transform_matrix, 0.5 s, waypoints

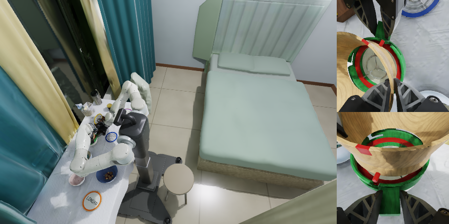R 430 -112 71, 60 43 -68, 58 -82 0, 24. L 449 -26 132, 24 -19 -95, -74 59 -31, 3. Camera -374 658 1519, 10 -62 -78, -99 -16 0
right matrix: 0.557 0.576 0.599 0.430 0.388 -0.818 0.425 -0.112 0.734 -0.005 -0.679 0.071; gripper: 0.024
left matrix: -0.622 -0.745 0.243 0.449 -0.783 0.591 -0.193 -0.026 0.000 -0.311 -0.951 0.132; gripper: 0.003

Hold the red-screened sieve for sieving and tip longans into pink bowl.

right matrix: 0.554 0.582 0.595 0.430 0.392 -0.813 0.430 -0.112 0.734 -0.006 -0.679 0.071; gripper: 0.000
left matrix: -0.629 -0.711 0.315 0.443 -0.777 0.585 -0.232 -0.022 -0.020 -0.391 -0.920 0.121; gripper: 0.000
